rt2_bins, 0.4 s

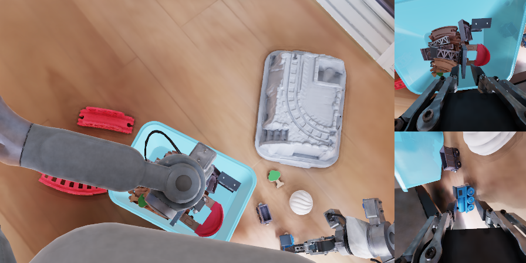R 147 -236 31, -22 71 -67, 20 -64 -74, 43. L 212 45 155, 2 -3 -100, -43 -90 2, 27. Camera 107 4 1203, 25 4 -97, 17 -99 0

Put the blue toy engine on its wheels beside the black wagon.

0 128 130 130 127 128 128 121 129 127 102 127 119 125 186
